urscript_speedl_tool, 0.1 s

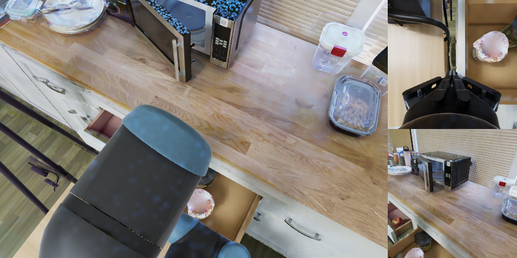R 32 960 55, -21 97 13, 52 0 86, 1. Camera 879, 0 89 46, 100 0 0

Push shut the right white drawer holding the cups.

speedl(in_tool([-0.002, 0.057, 0.006, -0.20, 0.15, 0.32]), a=5)
rq_move(254)
